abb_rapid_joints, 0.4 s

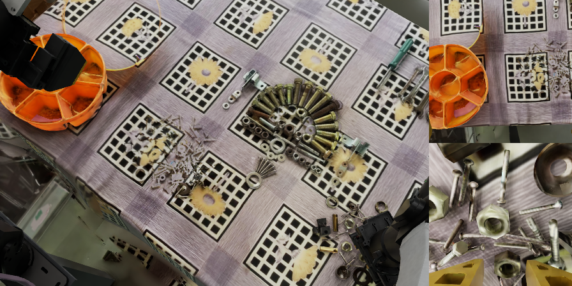R joints -3 119 85 -56 0 26, 382 -249 21, 0 1 -100, -49 -87 0, 26. L joints 12 76 98 -85 6 12, 269 272 311, 47 0 -88, -2 -100 -1, 94. Camera 154 -91 749, 29 23 -93, 61 -79 0
T_ROB_R: MoveAbsJ [-3.1,119.2,84.6,-55.9,0.2,26.3], vmax, fine, tool0;
T_ROB_R: g_MoveTo 26.4;
T_ROB_L: MoveAbsJ [11.8,75.9,98.1,-84.8,5.8,12.2], vmax, fine, tool0;
T_ROB_L: g_MoveTo 94.0;

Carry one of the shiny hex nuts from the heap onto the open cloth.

T_ROB_R: MoveAbsJ [-3.1,119.1,83.7,-55.5,0.3,26.3], vmax, fine, tool0;
